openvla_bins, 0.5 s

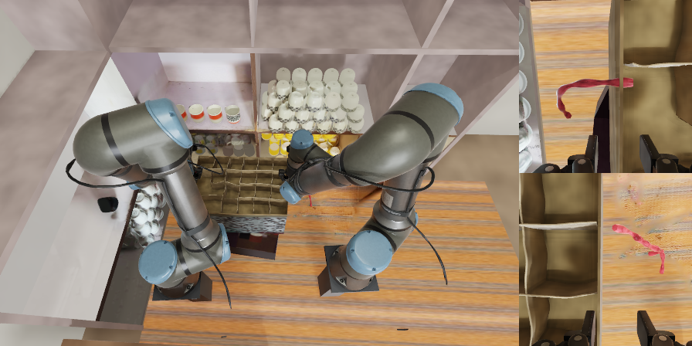R 148 45 1199, 2 51 86, 99 7 -7, 40. L -311 30 1247, 3 51 86, 100 5 -6, 40. Camera 1020, -2 -51 -86

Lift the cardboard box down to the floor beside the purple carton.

123 137 140 128 128 128 116 128 129 129 128 128 128 117
